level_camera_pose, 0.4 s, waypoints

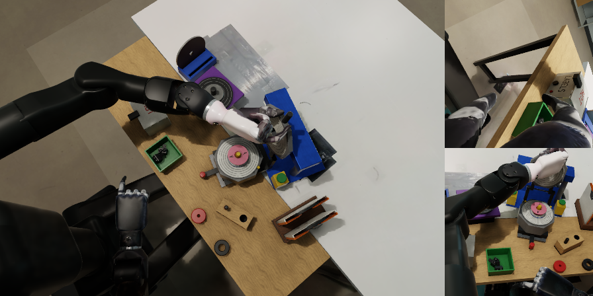R -279 832 125, -38 61 69, 10 -72 69, 48, tips -19 75 183, -19 138 191, -27 87 128, -44 92 126, -64 97 121. L 133 642 248, 93 -7 36, 36 1 -93, 28, tips -2 102 163, -4 154 169, 13 111 115, 30 104 112, 46 110 111. Camera 917, -1 96 27, 100 1 0
R430708281462561569510428569048t500500500i500500500m500500500r500500500l500500500 L533660312593493536536501407028t500500500i500500500m500500500r500500500l500500500

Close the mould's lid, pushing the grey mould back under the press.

R430708281462561569511428569046t500499500 L536659313593492536536499407034i500499500
